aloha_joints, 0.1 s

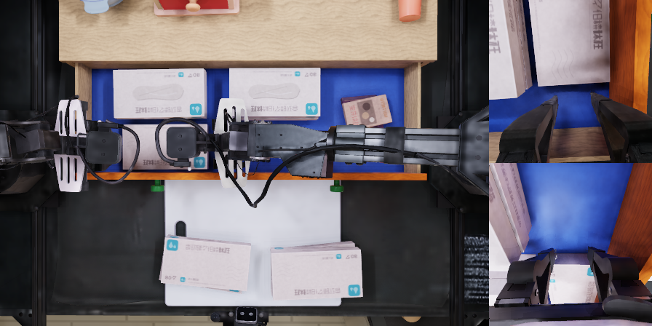R joints -4 25 1 0 44 -4, 33 52 46, 1 32 -95, -100 -1 -1, 34. L joints 9 -33 64 -3 38 11, 28 264 63, 1 -34 -94, -100 1 -1, 34. Camera 1 -3 755, -1 1 -100, 0 -100 -1
[0.160, -0.568, 1.119, -0.050, 0.670, 0.194, 0.58, -0.066, 0.444, 0.019, -0.006, 0.764, -0.062, 0.58]

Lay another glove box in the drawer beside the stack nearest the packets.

[0.065, -0.600, 0.984, -0.009, 0.844, 0.074, 0.57, -0.039, 0.304, 0.050, -0.014, 0.841, -0.028, 0.57]
